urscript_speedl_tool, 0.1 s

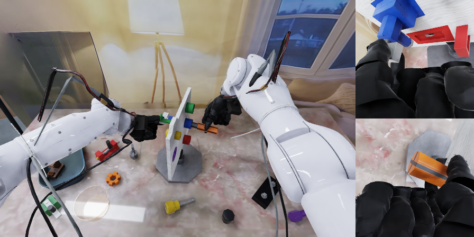R 104 520 472, -68 48 -55, -22 -85 -48, 20, tips -11 -133 178, -12 -169 181, -18 -134 104, -4 -136 98, 14 -135 95. L -58 519 514, 73 -9 68, 5 100 8, 8, tips 19 144 189, 15 163 177, 1 131 108, 14 131 99, 30 132 94. Camera 720, 0 71 71, 100 0 0

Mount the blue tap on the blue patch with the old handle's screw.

speedl(in_tool([-0.010, 0.009, -0.004, -0.02, -0.07, -0.03]), a=5) # right
rq_move(254) # right
set_thumb([0.000, 0.000, 0.000]) # right
set_index([0.000, 0.000, 0.000]) # right
set_middle([0.000, 0.000, 0.000]) # right
set_ring([0.000, 0.000, 0.000]) # right
set_little([0.000, 0.000, 0.000]) # right
speedl(in_tool([0.001, 0.003, -0.002, 0.00, 0.00, 0.00]), a=5) # left
rq_move(255) # left
set_thumb([0.000, 0.000, 0.000]) # left
set_index([0.000, 0.000, 0.000]) # left
set_middle([0.000, 0.000, 0.000]) # left
set_ring([0.000, 0.000, 0.000]) # left
set_little([0.000, 0.000, 0.000]) # left
